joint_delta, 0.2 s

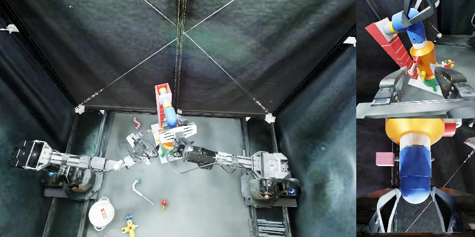R joints -5 12 -21 -57 73 -109, 211 17 380, 83 30 -47, -33 94 0, 45. L joints -1 -18 40 94 46 -93, 159 89 286, 72 -66 -22, -69 -66 -29, 61. Camera -207 7 1226, 44 -2 -90, 4 -100 4

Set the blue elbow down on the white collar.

R499498513498493509497 L500500500500500500499
